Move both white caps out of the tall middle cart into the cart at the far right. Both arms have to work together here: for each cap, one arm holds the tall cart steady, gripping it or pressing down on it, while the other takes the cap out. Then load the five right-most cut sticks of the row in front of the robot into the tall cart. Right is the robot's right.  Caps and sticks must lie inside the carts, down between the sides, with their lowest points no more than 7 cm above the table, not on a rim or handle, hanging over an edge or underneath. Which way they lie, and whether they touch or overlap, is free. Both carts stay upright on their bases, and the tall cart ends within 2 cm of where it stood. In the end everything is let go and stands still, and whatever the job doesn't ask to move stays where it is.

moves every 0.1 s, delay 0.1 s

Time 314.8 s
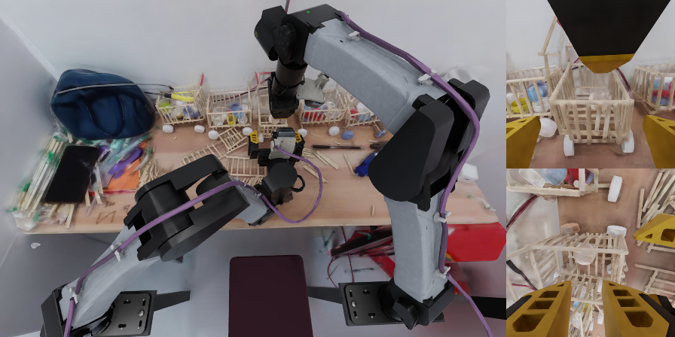C562 R522609354501596528506527404024 L520619345495495600600503505093

L500491499
L500491500
L500492502
L499492505
L499493508
L499493507
L500494508
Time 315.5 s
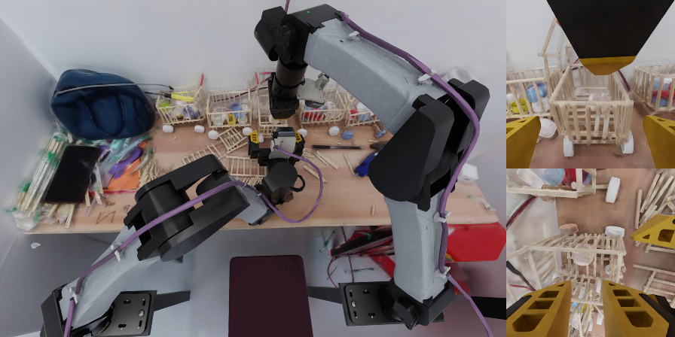C562 R522610354501596527506527404024 L520618345495494600600502505093

L498496511
L498497511
L497499511
L498501510
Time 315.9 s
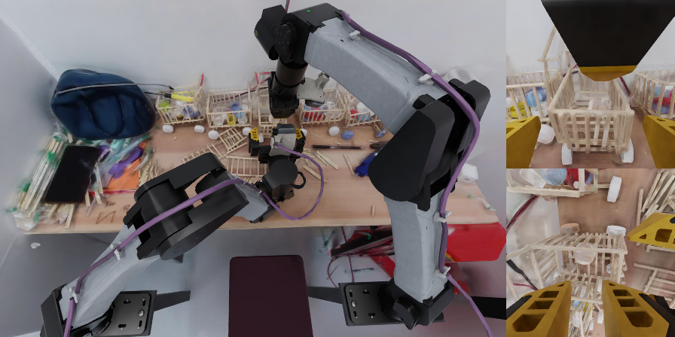C562 R522609354501596528506528404024 L519617347493494600600501507093

L500501508
L501501506
L501502505
L501502505
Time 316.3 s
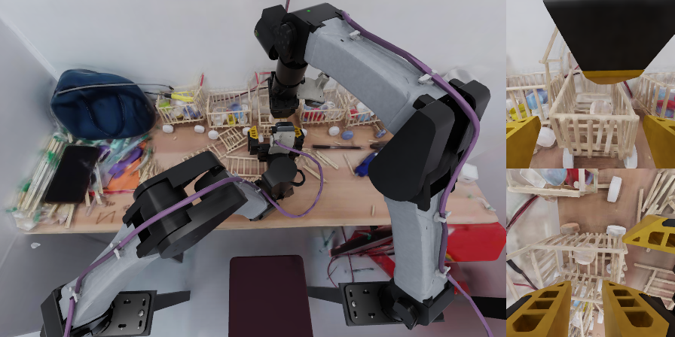C562 R522609354501596528506528404024 L519617347493494600600501507093

L501502505
L501502505
L501502505
L501502505
L501502505
L501502503
L501502501
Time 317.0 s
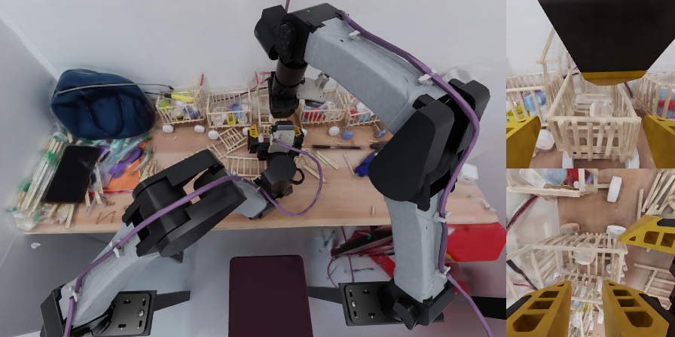C562 R522609354501596528506528404024 L519617349494494600600502506093

L501502500
L501502500
L501502500
L501502500
L501502500
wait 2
L500502500
L500503500
L500503499499500500495
L500503499499500500495
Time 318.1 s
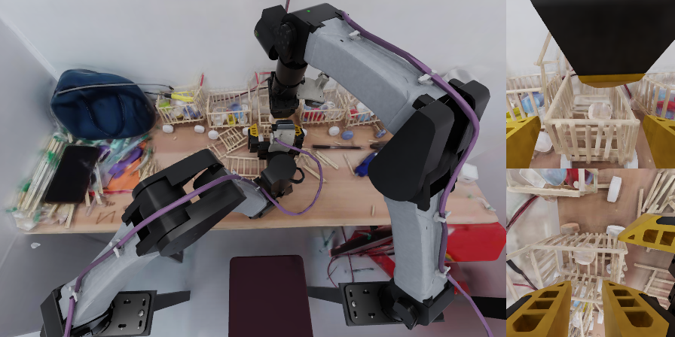C562 R522609354501596528506528404024 L519617349495494600600502505092

L500502500499500500494
L500501499500500500494
L500501499500500499494
L499500499500500499494
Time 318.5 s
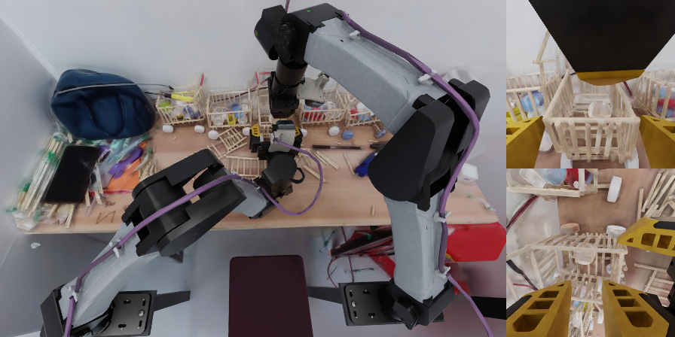C562 R522609354501596528506528404024 L519617349495495600600503505083

L499500499500500499494
L500500499500500499494
L499501499500500499495
L499500499500500499495
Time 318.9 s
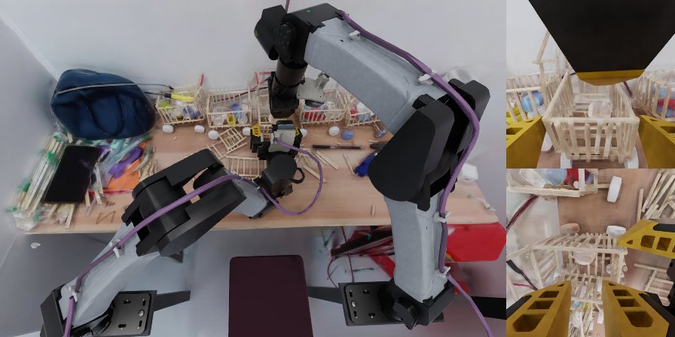C562 R522609354501596528506528404024 L519617349495495600600503505081

L500501499500500499507
hold
hold
hold
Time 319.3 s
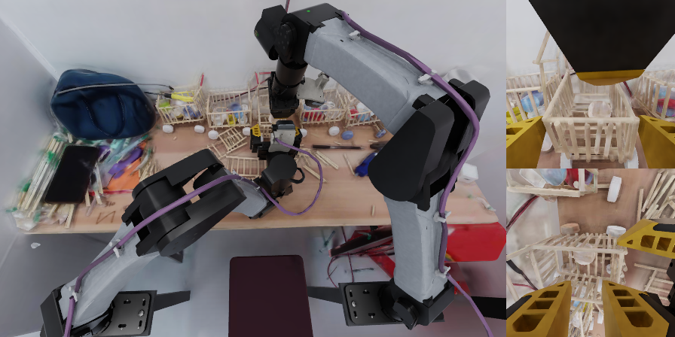C562 R522609354501596528506528404024 L519617349495495600600503505081

hold
R501501501
R501501503500502501500
R502501505 L500500498
R503502507499503502500 L501500497
R505502507499504501500 L501500495
R505504505498504501500 L502501493500501499500
R506505504498504500500 L502500492
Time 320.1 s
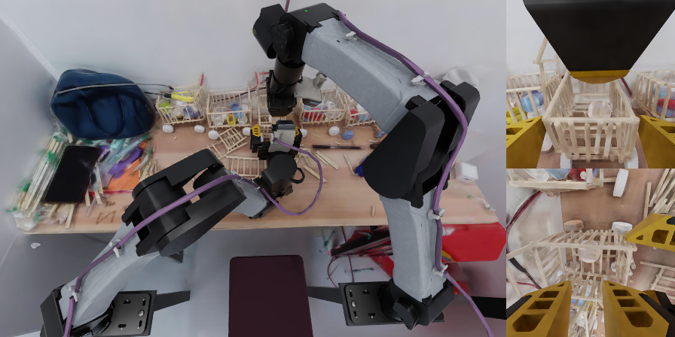C562 R521610356500596528505528404024 L519617349495495600600503505081

R507506503498503500500 L502501491500501500500
R508506502498503500500 L502501490
R508505502498502500500 L502501490
R507505502 L501501491500501500500
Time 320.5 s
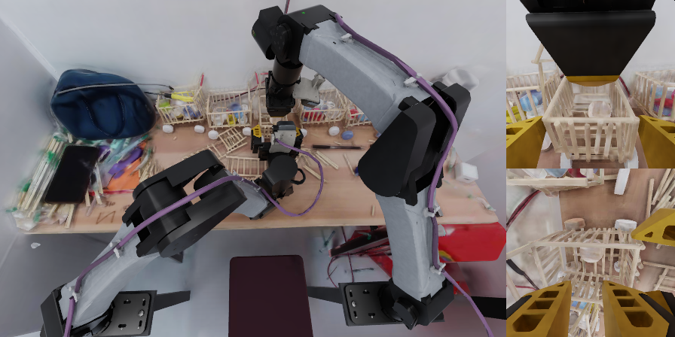C562 R520611357500596528503528404024 L520617348496495600600502504081

R507504501 L499501492
R507503501 L498501493
R507502501 L498501494
R507502501 L498501494
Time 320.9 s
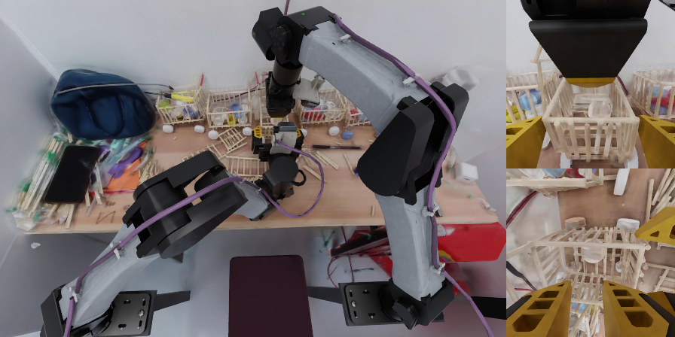C562 R520611357500596527503527404024 L521617347496494600600502504081

R507502501 L498501494
R507502501 L498501494
R507502501 L498501494
R507502501 L498501494
R507502501 L499500495
R507502501 L500500496
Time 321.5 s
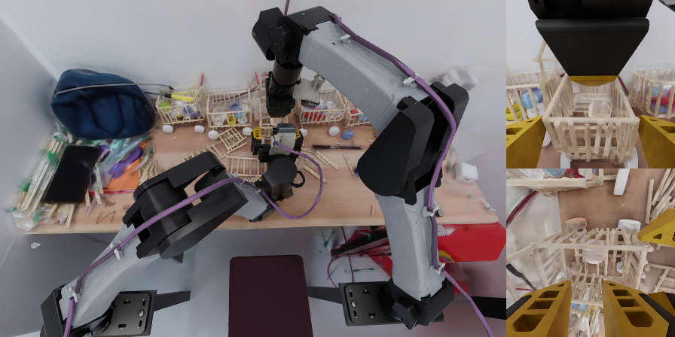C562 R521611357500596527503527404024 L520617346496494600600501504081

R506502501 L500500498
R505501500
R504502500
R504502500
R504502500
R504502500
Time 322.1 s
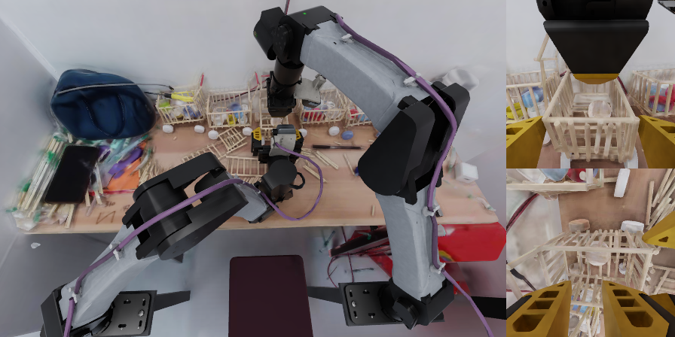C562 R521611357500596527502527404024 L520617346497494600600501503081

R504502500
R504502500
R503501500
R502502499
R501501498
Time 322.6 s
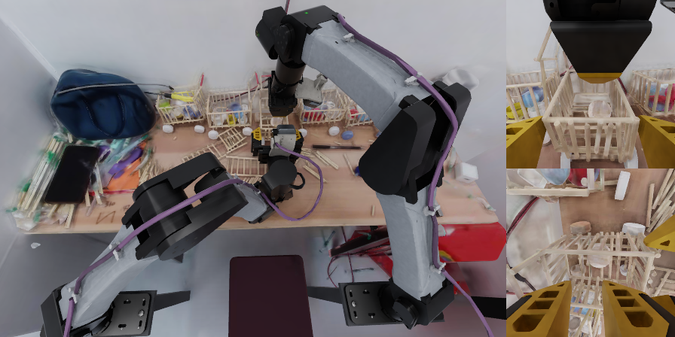C562 R522611358500596527502527404024 L520617346497494600600501503081

R500501498
R500501498
R500501498
R500501498
R500501498
R500502498
R500501498
hold
R500502499
R500503499 L500501499
R500506500499500499500
R499508500
R499511501498500499500
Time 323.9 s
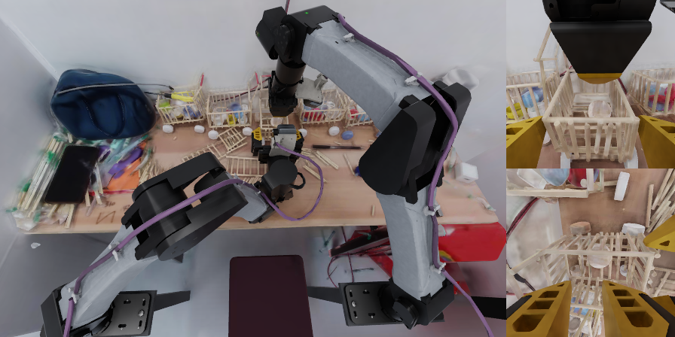C562 R522612358500596526502526404024 L521617346497494600600502503081

R499513502
R499509502
R498506503499500500500
R498506503
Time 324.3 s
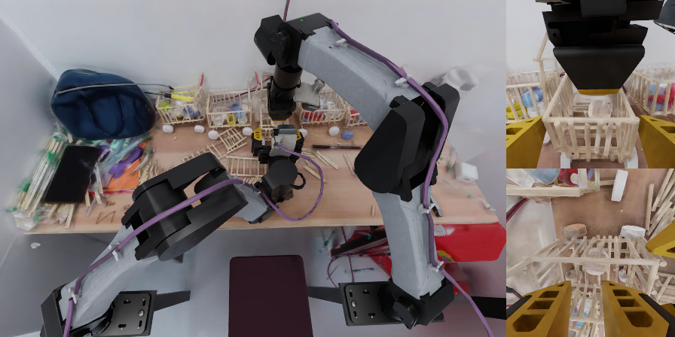C562 R522616358501597524502524403024 L521617346497494600600502503081

R498505504
R499505503500500500500
R499505504
R499505504
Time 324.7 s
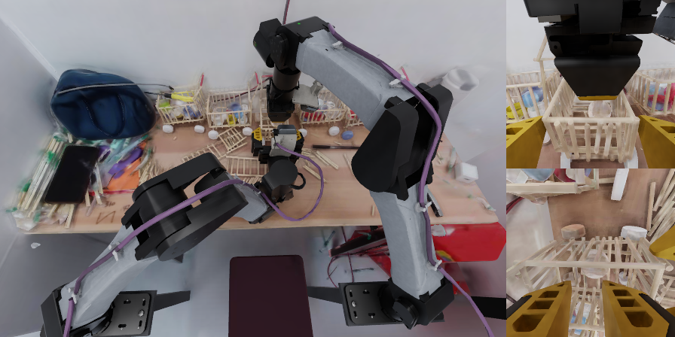C562 R522618358502597523502523403024 L521617346497494600600502503081

R499504504
R499502504
R499502504
R499502504
R499502504
R499502504
R499502504
R498502504
R498502504
R499502503
R499502503
R499502503
R499502503
R499502503
R499502503
R499501503
R499502503
R499502503
R499502503
R499502502
R499503502500500500506
R499504502500500500506 L500500499
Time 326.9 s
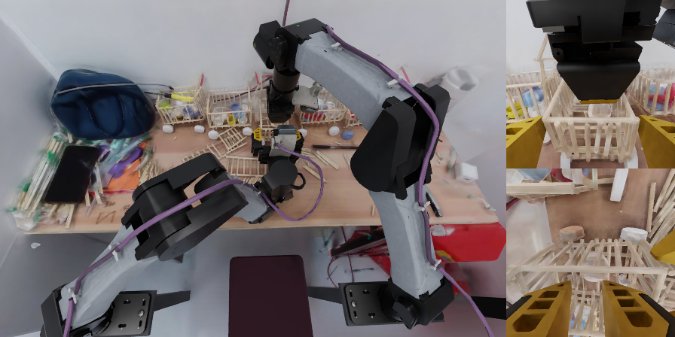C562 R522619358502597522502522402026 L521617346497494600600502503081

R499506503499500499508
R498507504500500500505
R498507503500500500500
R499506502500500499500
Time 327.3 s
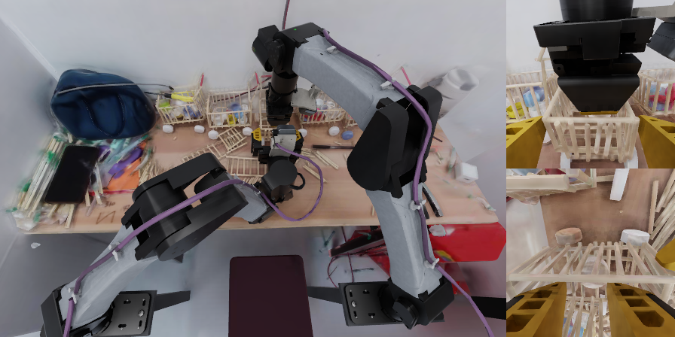C562 R522621358503598521502521402034 L520617346497494600600502503081

R499505503
R499506502
R499505502
R499502503501500500500
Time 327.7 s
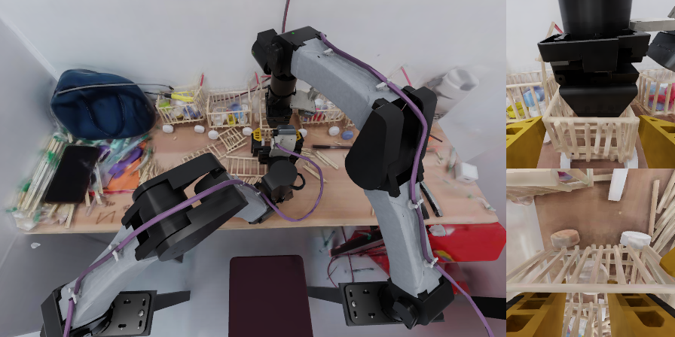C562 R522623358504598519502519402034 L520617345497494600600502503081

R499503503
R499502503
R499501503
R499501503
R499501503
R499501503
R499501503
R499501503
R499501503
R499501503
R499501502
R499501502
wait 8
L500500501
L500500502
hold
L499501502
L499501502
L499500502
L499500502
L499501502
L499501502
L499501502
L499501502
L499501502
L499500502
L499500502
hold
hold
hold
R501500500500500500507
R501499500500500500507
R502500499500500499505
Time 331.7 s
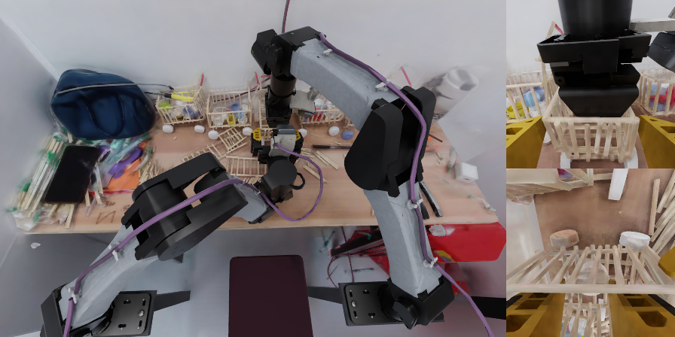C562 R522623358504598519502519402037 L520617346497494600600502504081

R502500498
R503505498498500499500
R503509497497500498500
R503511497497500498500
R503514496496500498500
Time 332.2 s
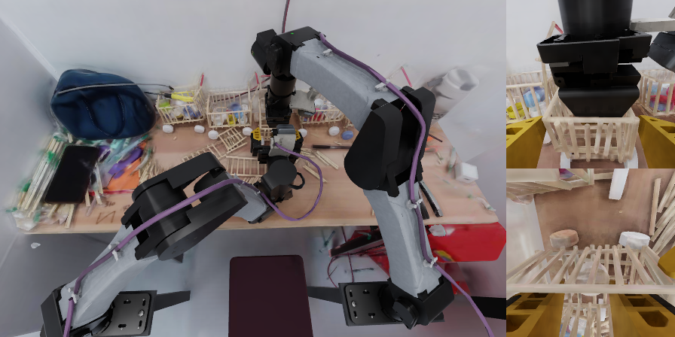C562 R522623358504598519503519402037 L520617346497494600600502504081

R504517496496500497500
R504518496496500497500
R504518496496500497500
R504518496496500497500
R504517496496500497500
R503515497496500498500
R503515497497500498500
R503514497497500498500
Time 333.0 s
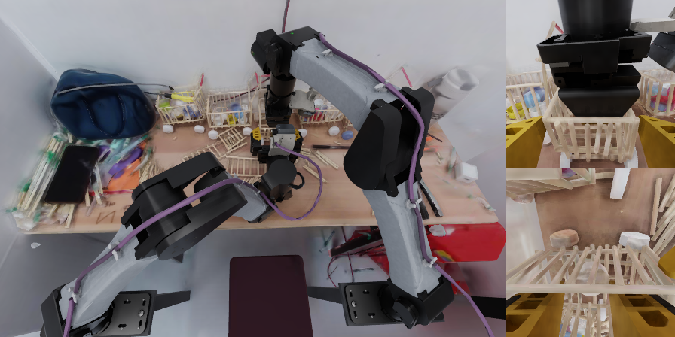C562 R522623358504598519503519402037 L520617346496494600600502504081

R503514497497500498500
R503514497497500498500
R503513497497500498500
R503513497497500498500
R503514497497500498500
R503514497497500498500
R504514497497500498500
R503514497497500498500
R503514497497500498500
R503514497497500498500
R503513497497500498500
R503514497497500498500
R504514497497500498500
R500509502499500500496
R497504507502500501500 L500500499
R496503508503500502494
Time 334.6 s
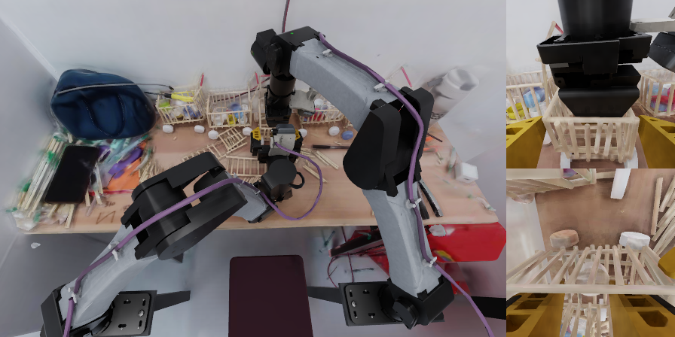C562 R522623358504598519503519402035 L520617346496494600600502504081

R496502508503500502500
R496501508503500502500 L500501498
R496499508504500502500 L500501498
R496496508504500503500 L500501498
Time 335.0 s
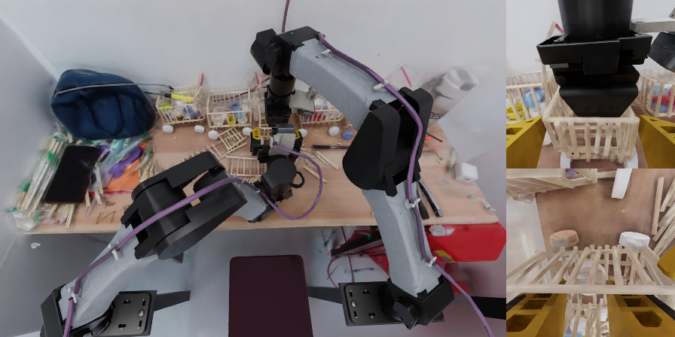C562 R521623358503598520503520402032 L520617346496494600600502504081

R496493508504500503500 L500501498
R497485507505500503500 L500501498
R497478506506500504500 L500501498
R498473505507500504500 L500501498
R498468504507500505500
R499468503507500504500
R499467502507500504500
R500471502506500504500
R500476501504500503500
R500480500503500502500
R501483499503500502500
R501485499502500502500
R501486499
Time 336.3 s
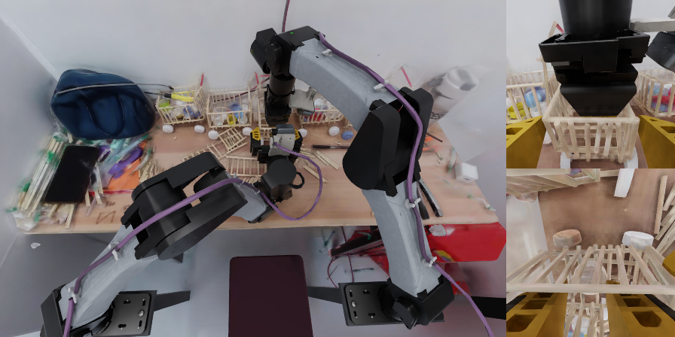C562 R521623359503598520503520402031 L520617346496494600600501504081

R501489499501500501500
R502492499
R502492499
R502492499
R502493499
R502493499
R502493499
R502493499
R502493499
R502493499
R502493499
R502493499
R502493499
R502493499
R502493499
R502493499
R502493499
R502493499
R502487500
R502480500503500502500 L500500499
R501477500504500503500
R501473501505500503500
R502474500504500503500
R502474500504500503500
R503478499503500502500
R503481498502500501500
R503482498
R503485498
R504488497501500501500
R504489497500500500500
R504491497
R504493497
R504493497
R504494497
R504494497
R504494497
R504494497
R504494497
R504494497
R504494497
R504494497
R504494497
R504494497
R504494497
R504494497
R504494497
R504494497
R504494497
R504494497
R504491498500500500505
R504488498501500501505
R504488498
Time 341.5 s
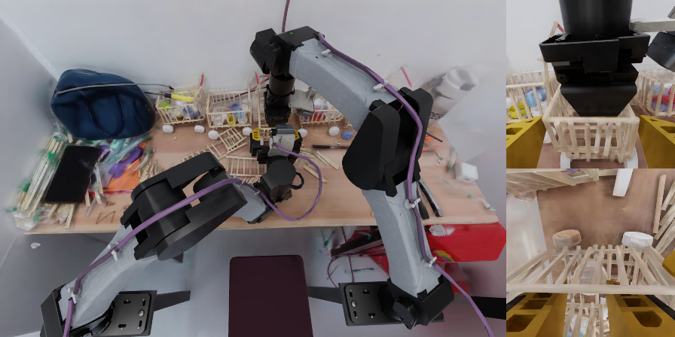C562 R521623358504598520503519402034 L519617346496494600600502504081

R503488499
R503488500 L500500501
R503490500501500501500 L500500502
R503493499 L500500502
R503493499500500500500 L500500502
R503493499 L500500502
R503493499 L500500502
R503493499 L500500502
R503493499
R503493499
R503493499
R503493499
R503493499
R503493499
R503493499
R503493499
R503493500
R503493499
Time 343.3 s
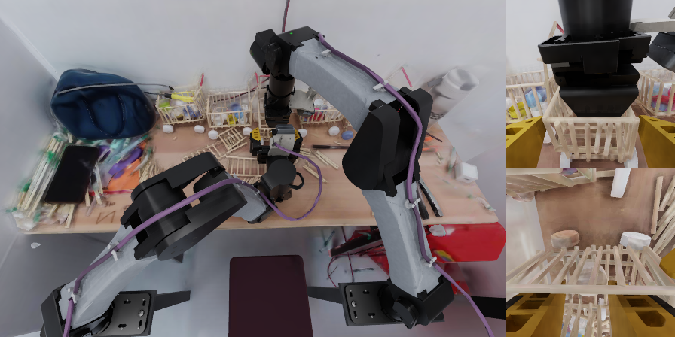C562 R521623358504598519503519402035 L520617346496494600600502504081

R502493499
R502493499
R502493499
R502493499
R502493499
R502493500
R502502499499500500500 L500501500
R502509500498500499500 L500500499
R502513499497500499500
R502517499496500498500
R503520498496500498500
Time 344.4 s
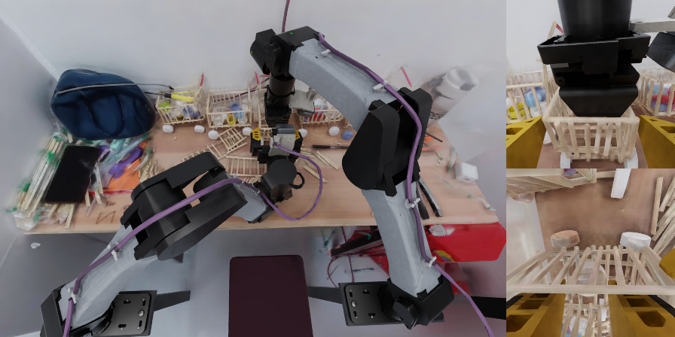C562 R521623358504598519503519402035 L520617346496495600600502504081

R503522498496500498500
R503523498496500498500
R502525498496500498500
R502524499496500498500
R502523499496500498500
R502521499497500498500
R502518500497500499500
R502517500
R502515500
R502515500
R502514500
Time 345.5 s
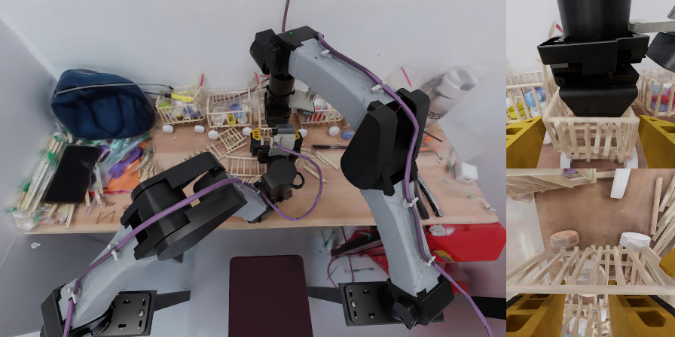C562 R521623358504598519503519402035 L520617346496495600600502504081

R502514500
R502514500
R502514500
R501514500
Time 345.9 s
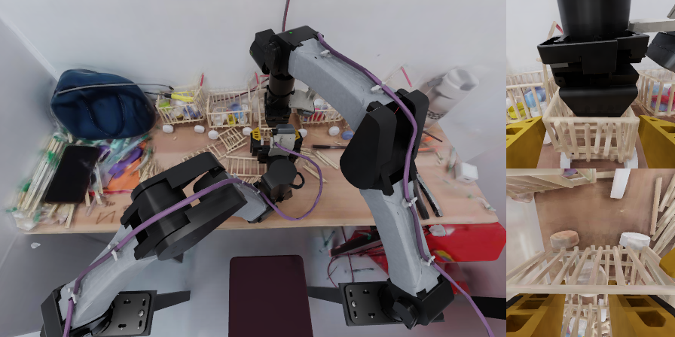C562 R521623358504598518503518402035 L520617346496495600600502504081

R502514500
R502514500
R502514500
R501514500
R502514500
R502514500
R502514500
R501514500
R501514500
R502512500498501499496
R502511499 L500500499
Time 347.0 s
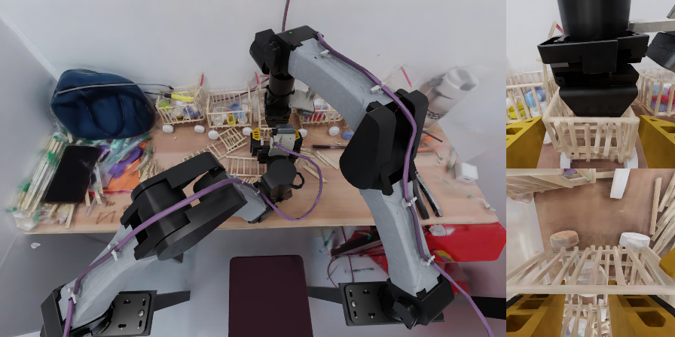C562 R522623358504598518503518402034 L520617346496494600600502504081

R502506500499501500495
R501501501501501501500
R501488502503501502500
R500476503506501503500
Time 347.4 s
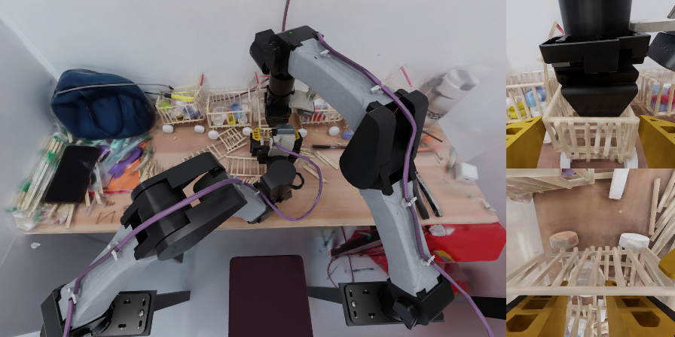C562 R522623358505598518503518402030 L520617346496494600600502504081

R500463503508501505500
R500453503510501506500
R500453502510500506500
R498450503511500507500 L498500502
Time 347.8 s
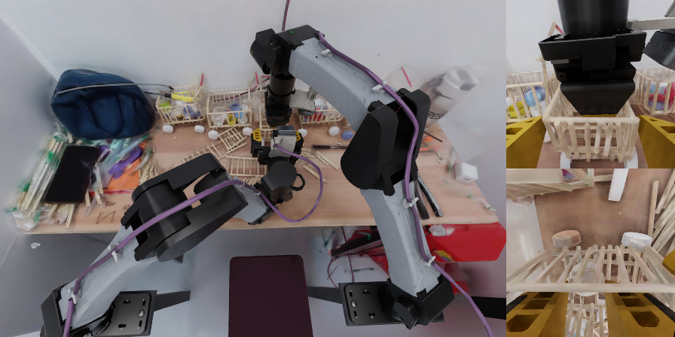C562 R522622358505598519503518402030 L520617345497494600600502503081

R498449504511499507500 L498500503
R497458504509498506500 L498501503
R497466503508498505500 L498500503
R497475501505498504500 L497500504
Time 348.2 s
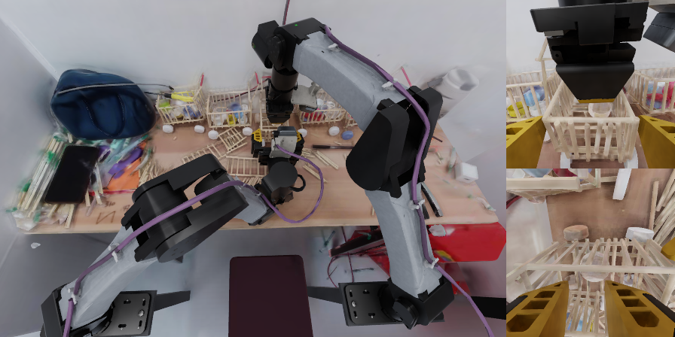C562 R522619358503598522503522402029 L521617345497494600600502503081

R497479501504497503500 L497501504
R497483501504497503500 L497500504
R498486501503498502500 L497500504
R498489501502498502500 L497500504
R498491501502498502500 L497501504
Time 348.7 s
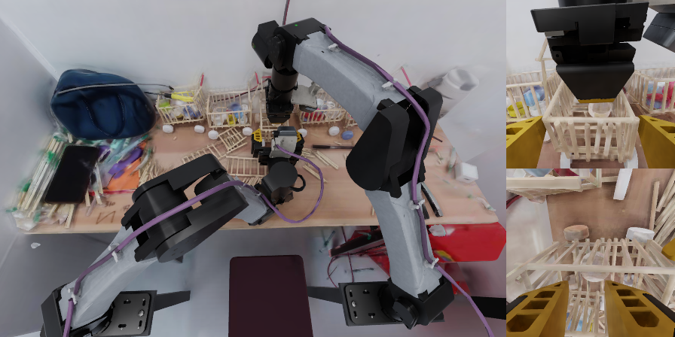C562 R522619358503598522503522402029 L521617345497494600600502503081

R498494500 L497500504
R498497500501498501500 L497500504
R498498500 L497500504
R498497500 L497501503
R498497500 L497501503
R498497500 L497501503
R498497500 L497501503
R498497500 L497500503
R498497500 L497501503
R498497500 L498500503
R498497500 L498500503
R498497500 L497501503
R498497500 L497501503
R498497500 L497500503
R498497500 L497500503
R498497500 L498500503
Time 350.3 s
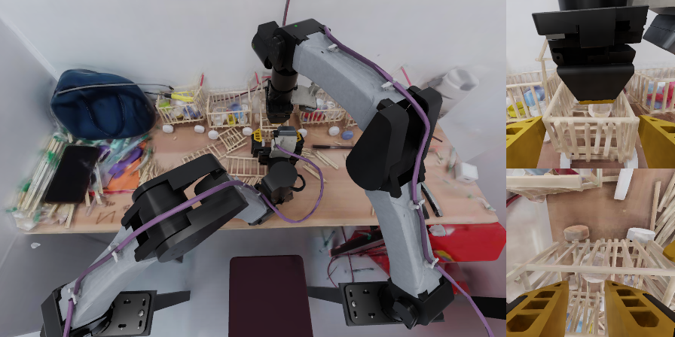C562 R522619358503598522504522403029 L520617345497494600600502503081

R498497499 L498500503
R499497499 L498500502
R499496498 L499500502
R499496498
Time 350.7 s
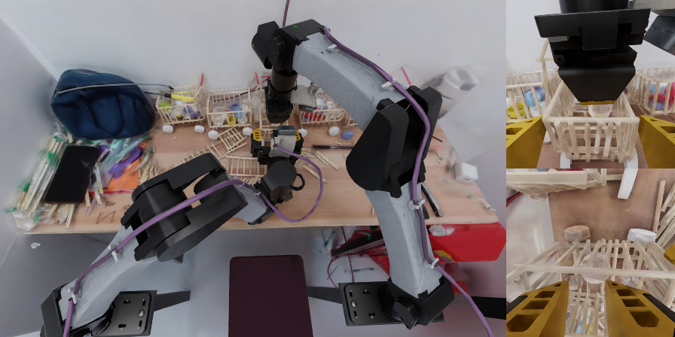C562 R521619359502597523505522403029 L520617345497494600600502503081

R499496498
R499496498
R499496498
R499496498
R500499497499500500500 L500500500
R500501496498500500500
R501501496
R501501495 L500500501
R501504496 L500500502
R500506497497500500500 L500500503
R499507498 L501500503
R499509499 L501500503
R499509499 L500500503
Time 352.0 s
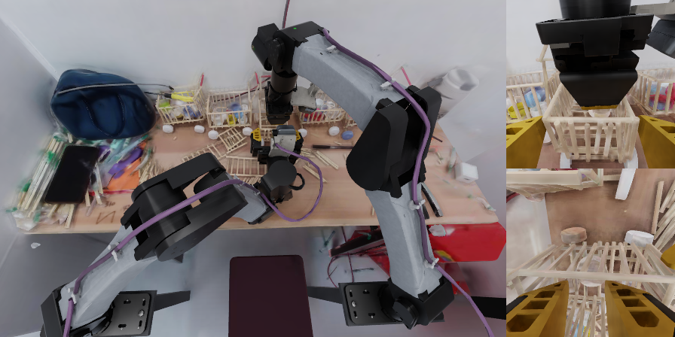C562 R522620358503598522505522403029 L520617345497494600600502503081

R499510499497500500500 L500500502
R499511499497500500500
R499510500
R498508500
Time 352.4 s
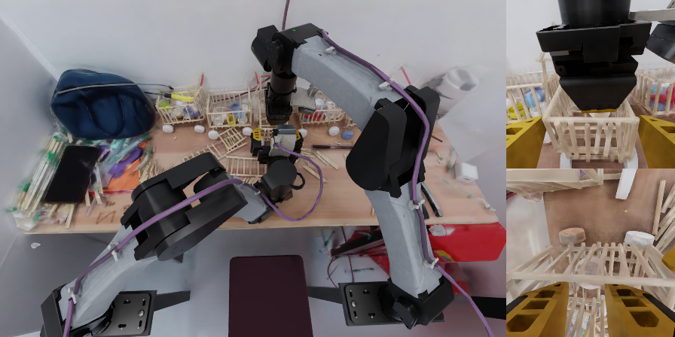C562 R521622359503598521505521402029 L520617346497494600600502504081

R498504500
R498500500499500501500
R499497500
R499496500
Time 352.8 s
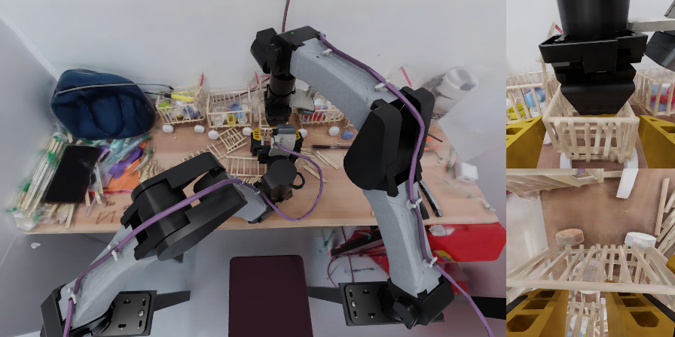C562 R521623359503598521505521402029 L520617346496494600600502504081

R499497500
R499496500
R499497500
R499497500
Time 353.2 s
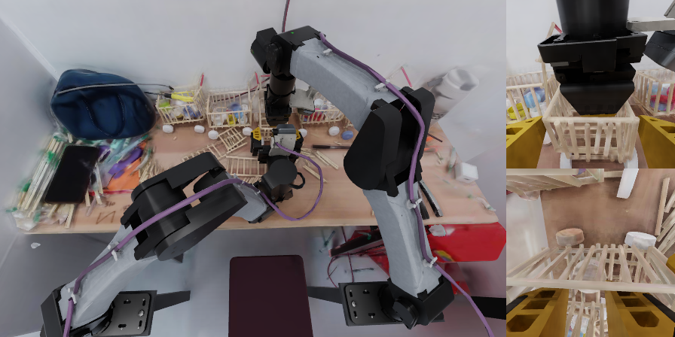C562 R521623359503598521505521402029 L520617346496495600600502504081

R499497499
R499497499
R499497500
R499497499
R499497499
R499497499
R499497499
R499497499
R499497499
R499497500
R499498500
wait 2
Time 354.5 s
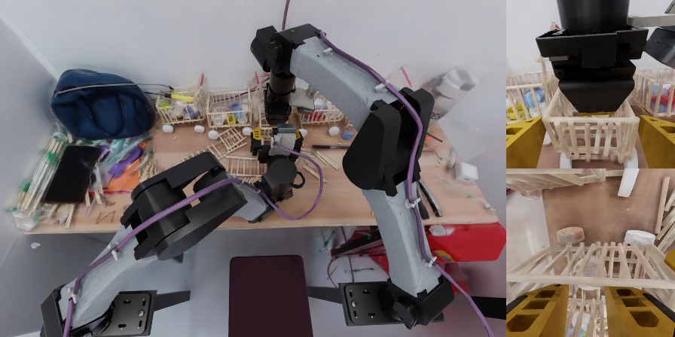C562 R521622359503598521505521402029 L520617346496495600600502504081

hold
R500500499500500500507
R501500498499500500507
R501502497
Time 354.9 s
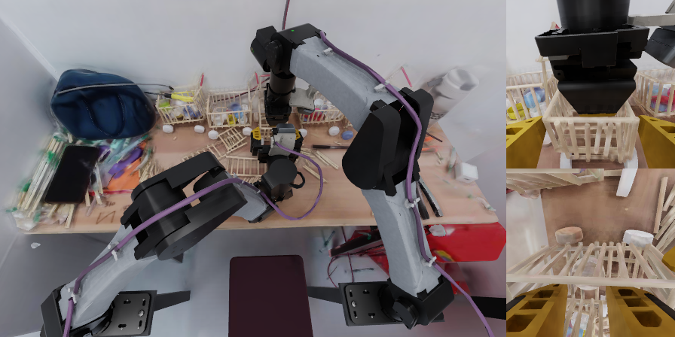C562 R521622358502598520505519402035 L520617346496495600600502504081

R502503498499500499500
R502508498
R502512498498500498500
R502513498498500498500
R502516498497500498500
R503519497497500497500
R503521497496500497500
R503518498497500497500
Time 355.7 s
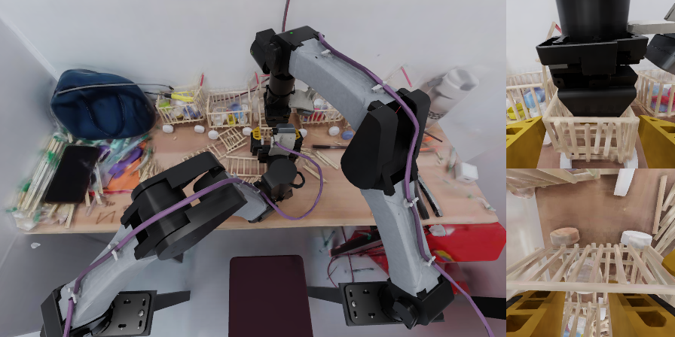C562 R521624358503598518505518402036 L520617346496495600600502504081

R502516498497500498500
R502512498
R502511498
R502509499499501499500
R502507499
R502507499
R502506499
R502506499
R502506499
R502506499
R502506499
R502506499
R502506499
R502506499
R502506499
R502506499
R501506499
R502506499
R502505499
R502505499
R502504499500500499495 L500500499
R501503499500500499495
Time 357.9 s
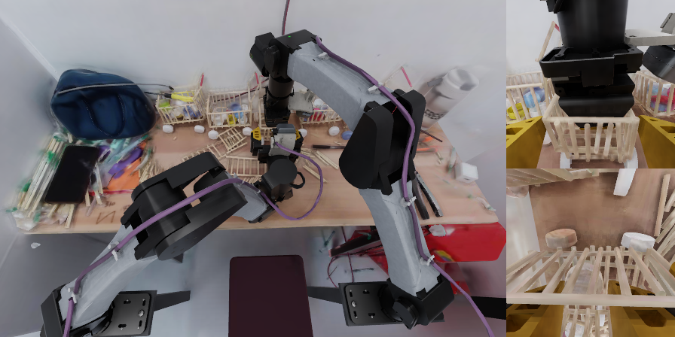C562 R521626358503598517506517402035 L520617346496495600600502504081

R501502499500500499492
R501502499500500499492
R501502499500500499492
R502502499500500499492
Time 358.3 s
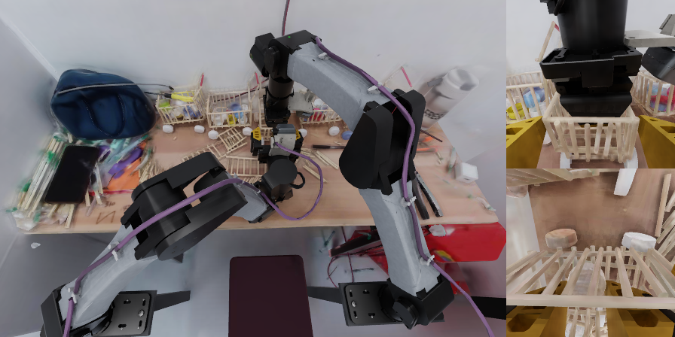C562 R521626358503598517506517402029 L520617346496495600600502504081

R502502499500500499495
R502502499500500499495
R501502499500500499506
R502502499
